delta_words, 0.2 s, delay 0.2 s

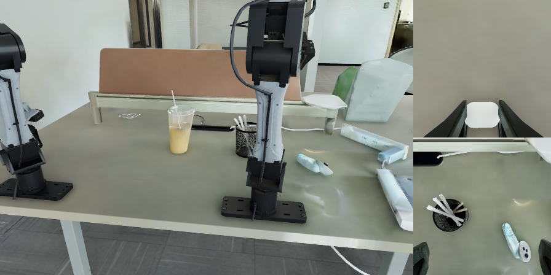R 222 144 858, 7 86 50, 99 -1 -13, 98. L -594 419 911, 21 77 60, 94 1 -34, 29. Camera 454, 0 40 92, 100 0 0

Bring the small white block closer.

R right 0 L right 115 up 33 near 32 tipnear 1 cw 4 tipright 1 close 3
